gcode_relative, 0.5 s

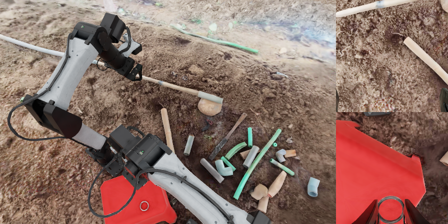R 19 31 586, 2 21 -98, 100 -8 0, 26. L 272 308 669, 44 -2 -90, 2 -100 3, 98. Camera -76 -145 1186, 45 35 -82, 61 -80 0

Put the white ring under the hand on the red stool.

T1 G91 G1 X-9.4 Y5.7 Z-32.9 A0.0 B0.4 C0.8 S21.0
